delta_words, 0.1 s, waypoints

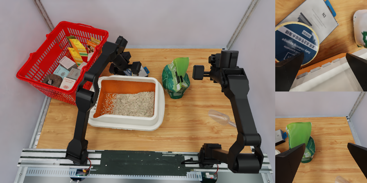R 320 674 506, 3 67 75, 100 1 -4, 86. L -58 838 604, 41 91 2, 88 -38 -27, 86. Camera 945, -2 86 51, 100 2 0

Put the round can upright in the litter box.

R up 1 tipaway 0 L right 1 down 7 tipaway 0 open 1
